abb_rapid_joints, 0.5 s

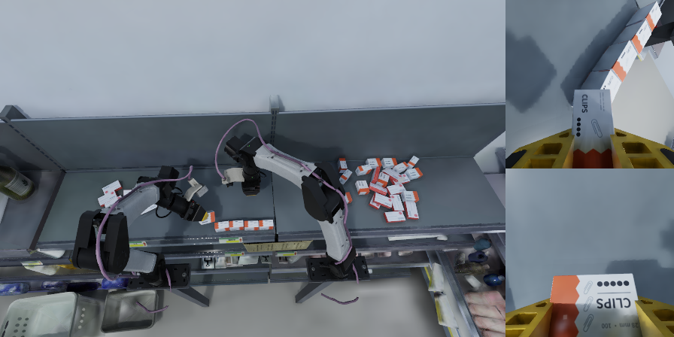R joints 45 118 101 -67 1 -49, 297 -15 91, 7 6 -100, 100 6 7, 46. L joints -11 81 43 -51 46 27, 185 154 82, -12 -71 -69, -57 -52 63, 19. Camera -178 -18 953, 54 -1 -84, -4 -100 -1
T_ROB_R: MoveAbsJ [45.2,118.5,100.8,-67.1,0.5,-48.7], vmax, fine, tool0;
T_ROB_R: g_MoveTo 46.1;
T_ROB_L: MoveAbsJ [-10.5,80.9,42.7,-50.7,46.1,26.9], vmax, fine, tool0;
T_ROB_L: g_MoveTo 18.6;

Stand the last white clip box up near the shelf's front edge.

T_ROB_R: MoveAbsJ [56.7,130.4,107.0,-84.0,24.1,-53.0], vmax, fine, tool0;
T_ROB_R: g_MoveTo 0.8;
T_ROB_L: MoveAbsJ [4.8,77.0,30.8,-50.4,54.9,94.6], vmax, fine, tool0;
T_ROB_L: g_MoveTo 0.0;
